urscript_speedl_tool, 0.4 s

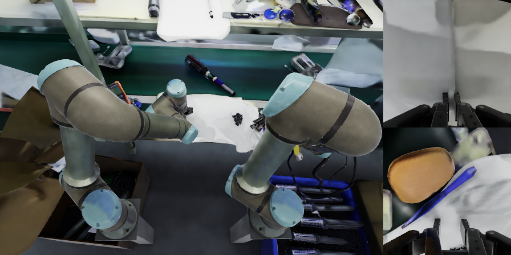R 327 998 611, -33 91 26, -61 1 -79, 32. L -49 995 661, 1 97 23, -100 1 2, 9. Camera 1016, 1 86 51, 100 -1 0

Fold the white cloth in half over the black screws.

speedl(in_tool([0.000, 0.000, 0.000, 0.00, 0.00, 0.00]), a=5) # right
rq_move(165) # right
speedl(in_tool([-0.032, -0.034, -0.110, 0.00, 0.00, 0.00]), a=5) # left
rq_move(255) # left
